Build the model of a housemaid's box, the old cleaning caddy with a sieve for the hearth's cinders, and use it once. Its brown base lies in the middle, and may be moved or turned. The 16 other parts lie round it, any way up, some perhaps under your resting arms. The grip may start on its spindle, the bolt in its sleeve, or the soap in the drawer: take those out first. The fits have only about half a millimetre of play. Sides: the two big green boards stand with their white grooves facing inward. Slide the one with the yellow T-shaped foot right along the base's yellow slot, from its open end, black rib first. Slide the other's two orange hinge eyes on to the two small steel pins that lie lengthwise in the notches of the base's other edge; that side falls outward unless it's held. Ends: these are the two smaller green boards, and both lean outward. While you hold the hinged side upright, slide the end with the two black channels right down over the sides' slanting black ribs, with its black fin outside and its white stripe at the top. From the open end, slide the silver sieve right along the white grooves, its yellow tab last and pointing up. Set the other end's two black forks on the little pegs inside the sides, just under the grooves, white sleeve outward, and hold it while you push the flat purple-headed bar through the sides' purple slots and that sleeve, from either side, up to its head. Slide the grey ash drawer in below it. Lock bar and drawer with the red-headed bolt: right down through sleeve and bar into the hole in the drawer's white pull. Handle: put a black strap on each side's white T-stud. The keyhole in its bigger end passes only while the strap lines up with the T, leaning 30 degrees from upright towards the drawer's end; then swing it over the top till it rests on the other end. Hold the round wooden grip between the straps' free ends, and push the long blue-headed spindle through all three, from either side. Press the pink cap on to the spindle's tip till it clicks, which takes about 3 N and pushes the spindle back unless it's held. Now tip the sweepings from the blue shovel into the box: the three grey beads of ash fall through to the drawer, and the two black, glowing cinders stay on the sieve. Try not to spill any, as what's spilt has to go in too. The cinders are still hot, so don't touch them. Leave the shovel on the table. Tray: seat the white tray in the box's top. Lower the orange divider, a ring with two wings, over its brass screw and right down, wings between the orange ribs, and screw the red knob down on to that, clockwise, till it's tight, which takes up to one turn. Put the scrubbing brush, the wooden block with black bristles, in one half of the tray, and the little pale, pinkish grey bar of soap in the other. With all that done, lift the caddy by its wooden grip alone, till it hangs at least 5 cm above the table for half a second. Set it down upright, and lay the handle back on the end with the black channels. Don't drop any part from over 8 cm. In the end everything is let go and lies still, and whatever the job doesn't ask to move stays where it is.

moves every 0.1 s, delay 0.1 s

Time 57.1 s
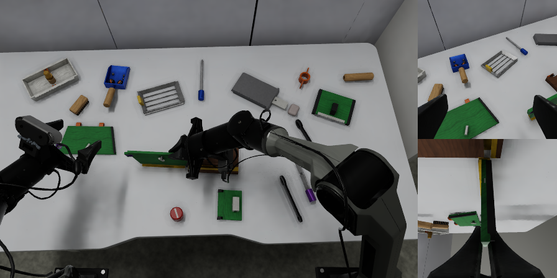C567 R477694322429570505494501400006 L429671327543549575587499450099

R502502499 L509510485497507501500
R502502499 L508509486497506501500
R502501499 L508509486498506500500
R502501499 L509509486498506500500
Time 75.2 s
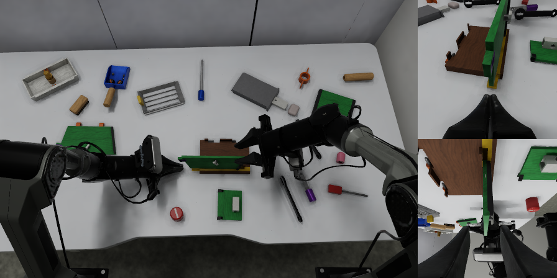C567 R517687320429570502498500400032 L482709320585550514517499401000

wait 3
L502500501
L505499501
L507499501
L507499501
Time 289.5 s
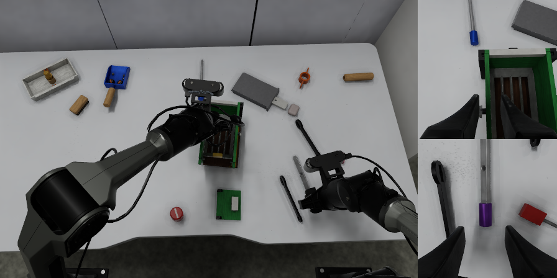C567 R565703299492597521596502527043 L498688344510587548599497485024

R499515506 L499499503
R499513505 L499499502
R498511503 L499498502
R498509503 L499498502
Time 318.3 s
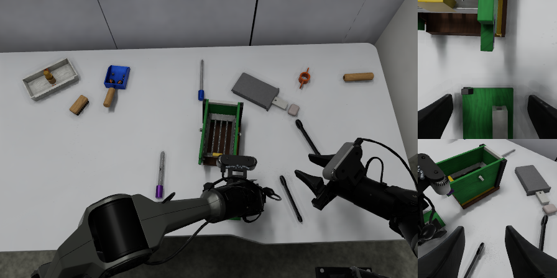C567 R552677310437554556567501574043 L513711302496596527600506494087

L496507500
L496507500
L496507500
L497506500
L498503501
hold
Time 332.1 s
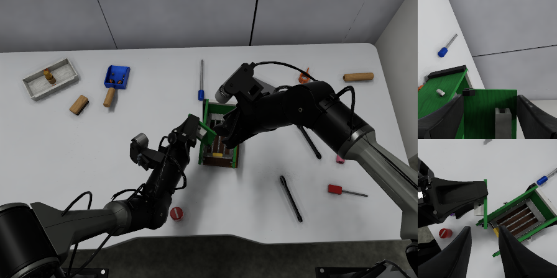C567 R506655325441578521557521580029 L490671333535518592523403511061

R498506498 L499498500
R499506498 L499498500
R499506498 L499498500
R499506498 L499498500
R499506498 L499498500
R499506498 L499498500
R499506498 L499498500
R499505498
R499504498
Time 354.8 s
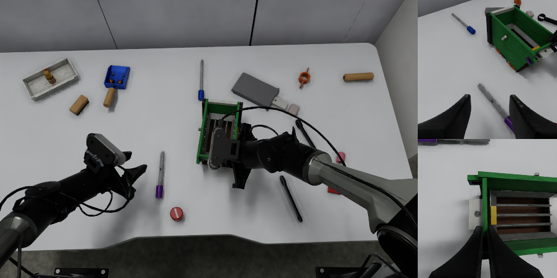C567 R509692320456587523513480597005 L460684316555563555576489436044

R501503500 L514518505487482504500
R501503500 L514518501488482504500
R501503500 L512518496489481505500
R501503501 L512518492489481506500
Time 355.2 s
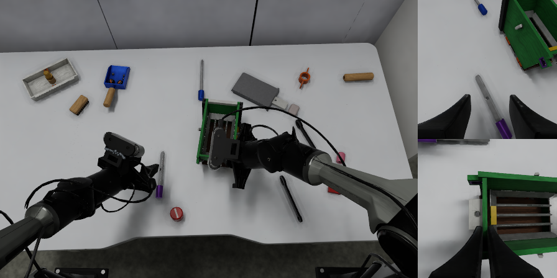C567 R509692320456587523513480597005 L464691316541573554588484454044

R501503500 L510517486490481507500
R501503500 L509517483491481509500
R500503500 L506514480493482510500
R500502500 L504511480494484510500
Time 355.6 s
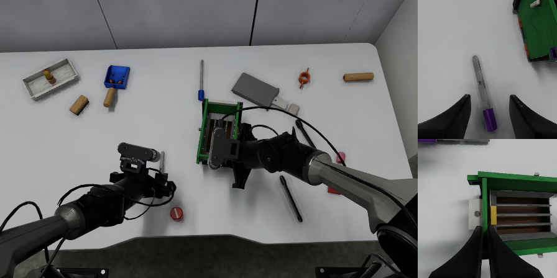C567 R509692320456587523513480597005 L468698311524583550596487475044

R501503500 L502507482496487508500
R501503500 L501504485498490507500
R500503500 L501502488499492505500
R501503500 L500500491500494505500
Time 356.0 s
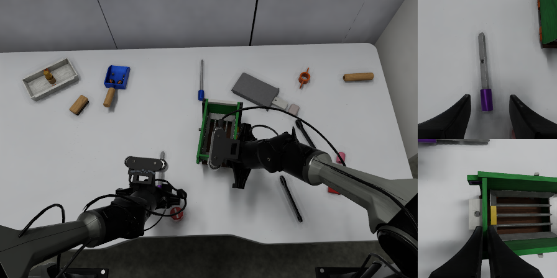C567 R509692320456587523513480597005 L469701304509587548599495489044

R501502500 L501499493500495504500
R501502500 L501499493500496504500
R501503500 L501499493501496503500
R501503500 L501499494501496503500
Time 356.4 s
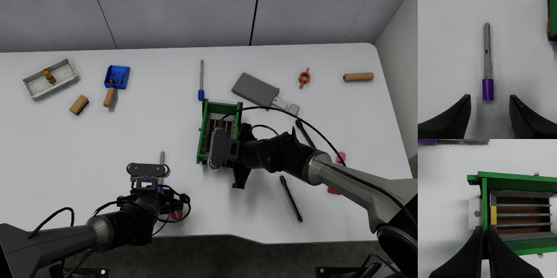C567 R509692320456587524513480597005 L468702301502588547600500495044

R501503500 L501499496501497503500
R501502500 L501498499
R501503500 L502498500
R501503500 L502497502
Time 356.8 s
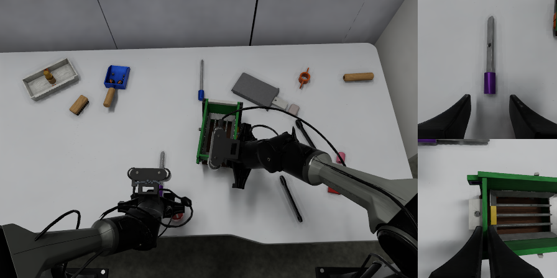C567 R509692320456587524513480597005 L468703299498588547600503499044

R501503500 L502497502
R500502500 L502497502
R500503500 L502497502
R501503500 L502497502
R501502500 L502497502
R501502500 L502497502
R501503500 L502498502
R501503500 L501498502
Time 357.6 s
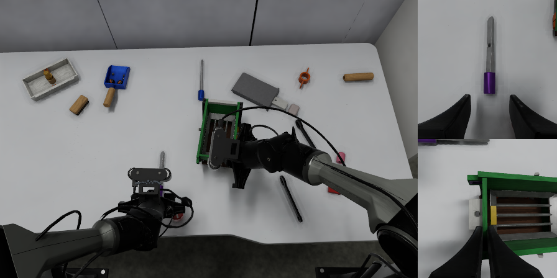C567 R509692320456587524513480597005 L468703299498588547600503499044

R501502500 L501499501
R501502500
R500503500
R500503500
R501502500
R501502500
R501503500
R501503500 L499508506
R501502500 L498515510501501501500
R501502500 L499517511
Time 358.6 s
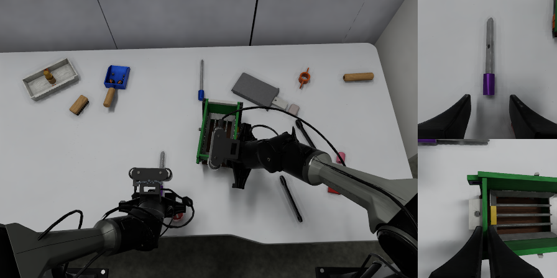C567 R509692320456587524513480597005 L469703300497588548600504499044

R501503500 L498517509
R501503500 L498515506500501500500
R500502500 L497514504
R500502500 L496513502
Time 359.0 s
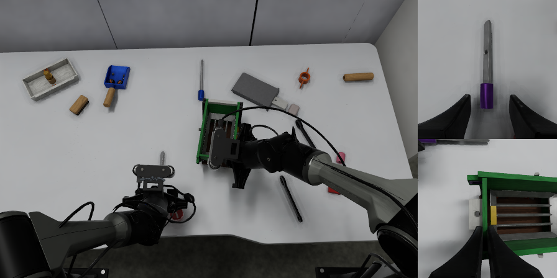C567 R509692320456587524513480597005 L469708303498587549600504498044

R501503500 L495512501
R501502500 L495510500
R501502500 L495510500
R501503500 L495511500
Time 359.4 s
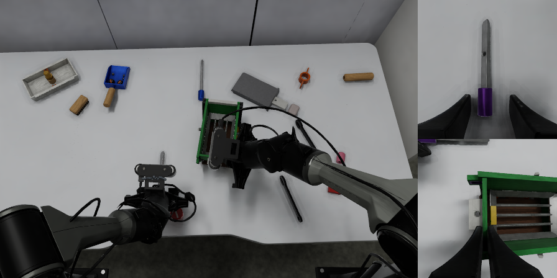C567 R509692320456587524513480597005 L469710305498587550600504497044

R501502500 L495510499
R501502500 L495507498
R501502500 L495505497
R501503500 L494504497
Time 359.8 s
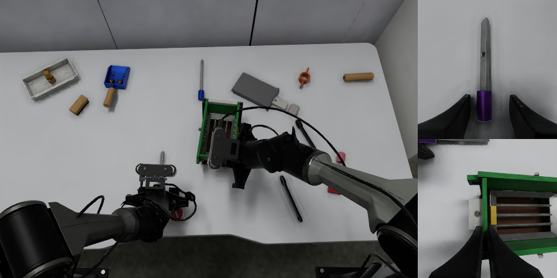C567 R509692320456587524513480597005 L470712306498587550600504497044

R500502500 L494504496
R500502500 L494504496
R501502500 L494504496
R501503500 L494504496
R501502500 L495504496
R501502500 L496503497
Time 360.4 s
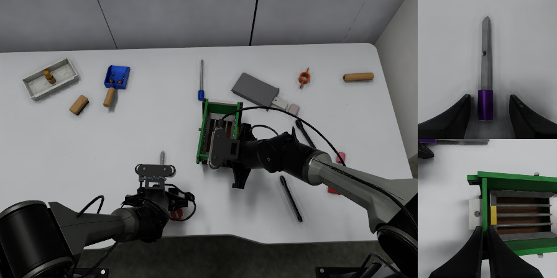C567 R509692320456587524513480597005 L469713305498587549600504497044

R501502500 L498501499
R501503500 L498501499
R500502500 L498501499
R500502500 L498501499
R501502500 L498501499
R501502500 L498501499
R501502500 L498501499
R500502500 L498501499
R500503500 L498501499
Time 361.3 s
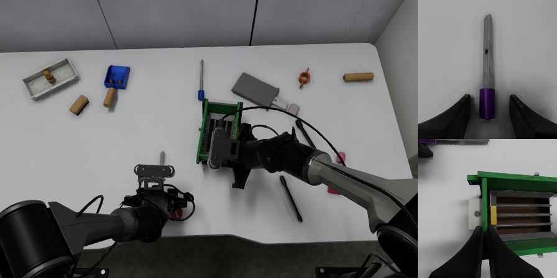C567 R509692320456587524513480597005 L469713305498587549600504498044

R501502500 L498501499
R501502500 L498501499
R501503500 L498502499
R501502500 L499503499
R501502500 L499503499
R501502500 L499503499
R500503500 L498503499
R500503500 L499503499
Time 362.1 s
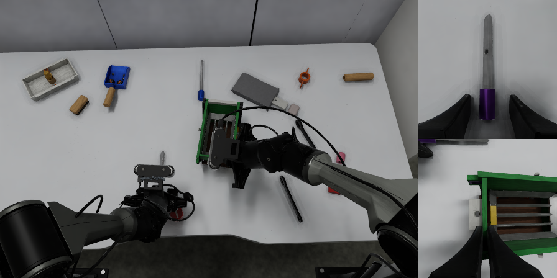C567 R509692320456587524513480597005 L469713305498587549600503497044

R501502500 L499503499
R501502500 L498503499
R501502500 L499503499
R501502500 L499503499
R501502500 L498503499
R501502500 L499503499
R501503500 L499503499
R500502500 L498503499
R500502500 L498503499
R501502500 L499503499500499501460
R501502500 L499503498500499501460
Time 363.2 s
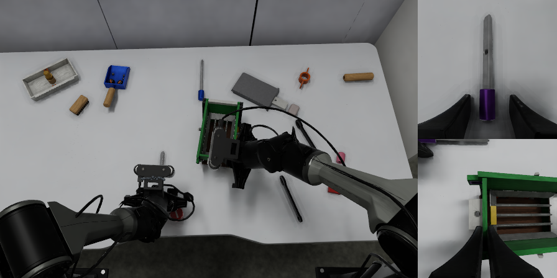C567 R509692320456587524513480597005 L469713305499587549600503497037

R501502500 L498503499500500501471
R500503500 L498502499500500501484
R500502500 L498503499500500502485
R501502500 L498503498500500502485
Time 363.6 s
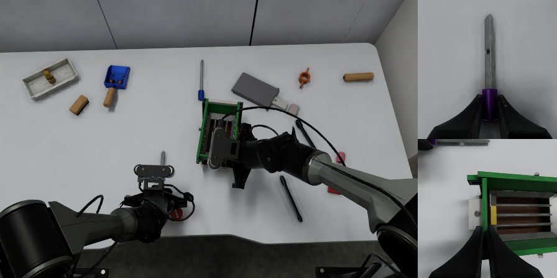C567 R508692320456587524513480597005 L469713305499587549600503498017

R501502500 L498502498
R501502500 L498502499
R501502500 L498502499
R501502500 L497503499
R501503500 L497503499
R500503500 L497502499
R500502500 L498502499
R501502500 L498503499
R501503500 L498503499
R501502500 L498502499
R500502500 L497502499
R501502500 L497502499
R501502500 L498502499
R501502500 L498490499
R500502500 L498477499
R500502500 L499460502
R501502500 L502446506503499501490
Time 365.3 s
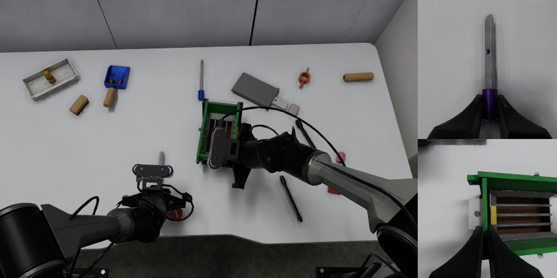C567 R508692320456587524513480597005 L467710304497588548600505497017

R501502500 L504439509503502500490
R501502500 L503436508502506500490
R501502500 L503450513502513501490
R501503500 L504464518504518501490
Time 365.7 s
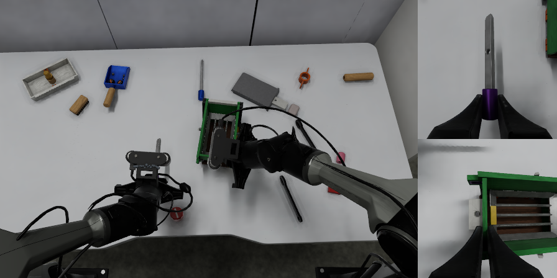C567 R508692320456587524513480597005 L468693307498586551600506493017

R500502500 L504479523505521501490
R500502500 L506486526507522501490
R501502500 L509489526508523500490
R501502500 L508490525509523501490
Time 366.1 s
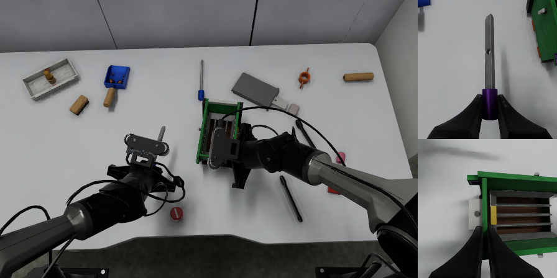C567 R508692320456587524513480597005 L466687313506585553596510474017

R501502500 L505491522510523502490
R501502500 L504492521510523503490
R501502500 L503491519510523504490
R500502500 L503490518511523504490
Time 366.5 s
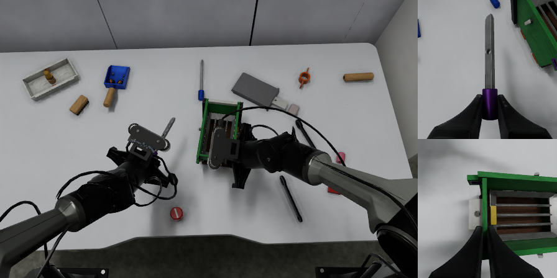C567 R508692320456587524513480597005 L466687320516581557587516453017

R500503499 L503490516511523505490
R501502500 L502490515512522504490
R501502500 L502489514512522504490
R501502500 L502489513512522505490
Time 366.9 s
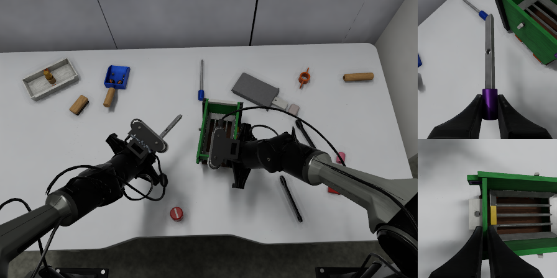C567 R508692320456587524513480597005 L465686325525577559573526436017

R501502500 L502488511513522505490
R501503500 L502488510513522505490
R500503500 L501489508513521505490
R500502500 L501488507514521505490
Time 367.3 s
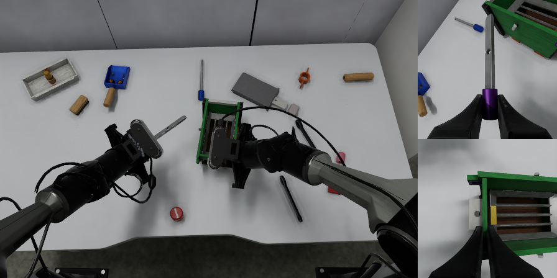C567 R508692320456587524513480597005 L463685328533572561555538425017

R501502500 L501488506514521505490
R501502500 L501487505515520506490
R501502500 L501487504515519505490
R501502500 L501487502515520505490
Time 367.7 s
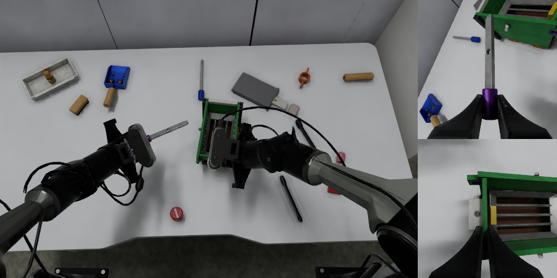C567 R508692320456587524513480597005 L462684329541567562535551421017

R500502500 L500487501515519505490
R500503499 L501487500516519505490
R501502500 L501487498516519505490
R501502500 L501487497517519505490
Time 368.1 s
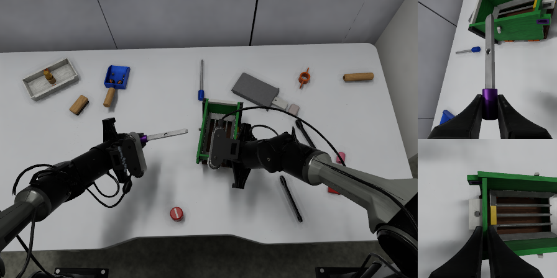C567 R508692320456587524513480597005 L460682329549561562515564425017

R501502500 L501493495517518504490
R500502500 L502498495517518504490
R501502500 L504513496514515502490
R501502500 L504523499510511500490
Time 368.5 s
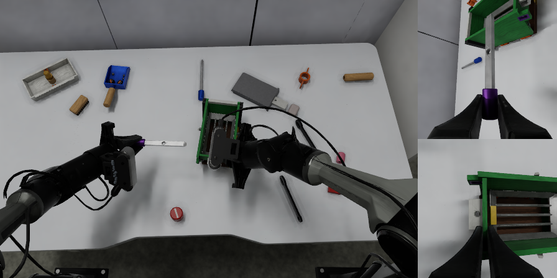C567 R508692320456587524513480597005 L459682327558555560496576435017

R501502500 L504526501508508498490
R500502499 L503515503506504498490
R500502500 L504511504505501499490
R501502500 L504509504503499499490
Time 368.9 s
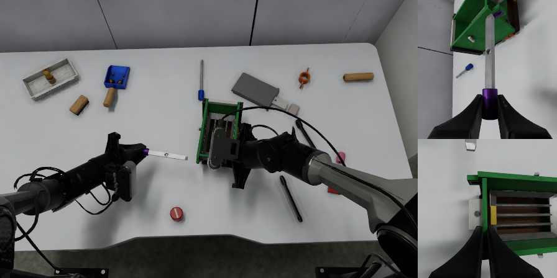C567 R508692320456587524513480597005 L460691325563552558490579440017

R501502500 L504511503503498499490
R501502500 L506509502
R501502500 L506507502
R501502500 L505504503
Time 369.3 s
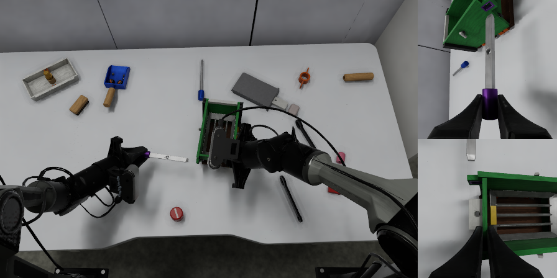C567 R508692320456587524513480597005 L460696325561552559490580441017

R500502499 L508500503
R500502499 L511497502502500499490
R501502500 L512496501
R501502500 L511496501
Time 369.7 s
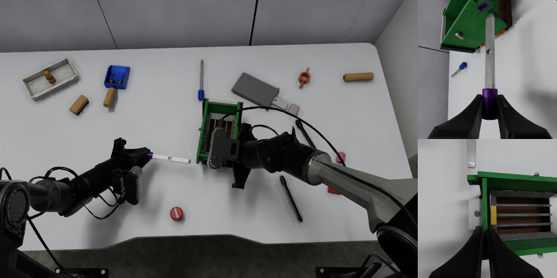C567 R508692320456587524513480597005 L462698325561552560490580441017

R501502500 L507496502
R501502500 L505496502
R501502500 L503497502
R501502500 L503497502
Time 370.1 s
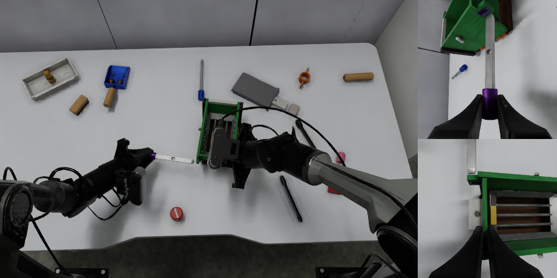C567 R508692320456587524513480597005 L463697325561551560490580441017

R500502499 L503497502
R500502499 L503496502
R501502500 L503496502
R501503500 L502497502
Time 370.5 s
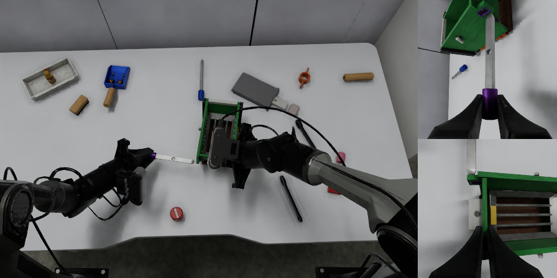C567 R508692320456587524513480597005 L464698325561551560490580441016

R501502500 L502497502
R501502500 L502497502
R501502500 L502497502
R501502499 L502497502
R500502499 L502497502
R500502500 L502497502
R501503500 L501497502
R501502500 L501497502
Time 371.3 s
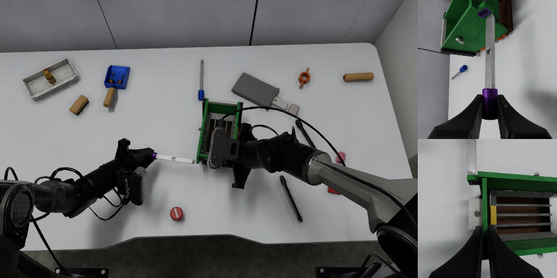C567 R508692320456587524513480597005 L464697325561551560490580441016

R501502500 L501497502
R501502500 L502497504
R501502500 L503496505
R501502500 L503496507501501498490
R500502499 L503495509
R500502499 L502496508
R501502500 L502497505
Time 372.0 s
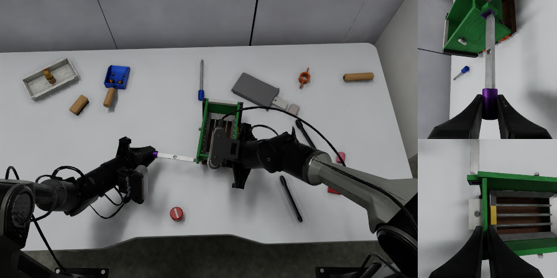C567 R508692320456587524513480597005 L465697326562550560491581442016

R501502500 L501499504
R501502500 L501499503
R501502500 L501498503
R501502500 L501498503
R500502500 L501498503
R500502499 L501498503
R501502499 L501498503
R501502500 L501498503
R501502500 L500499503
R501502500 L500499502
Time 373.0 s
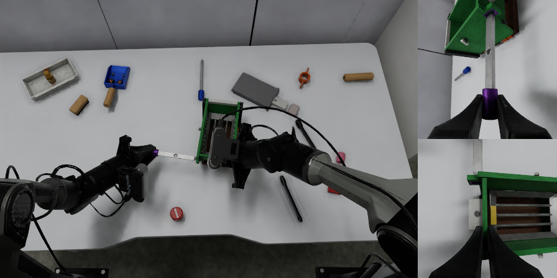C567 R508692320456587524513480597005 L465696327563550560491581442017

R501502500
R501502500
R501502499
R501503499
R501502499
R501502500 L499501502502501500490
R501502500 L498501504503501501490
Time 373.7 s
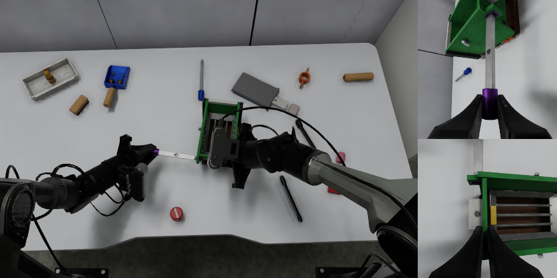C567 R508692320456587524513480597005 L465696327563549560491581442017

R501502500 L498500504504501501490
R501502500 L499499503503501500490
R501502499 L500498502
R500503499 L500498501
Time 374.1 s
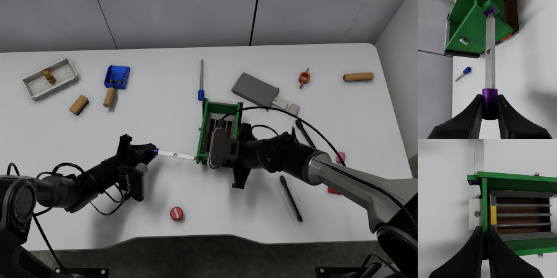C567 R508692320456587524513480597005 L465697328563549560490582444017

R501503499 L500498501
R501502500 L500498501
R501502500 L500498501
R501502500 L500498501
R501502500
R501503500
R501502499
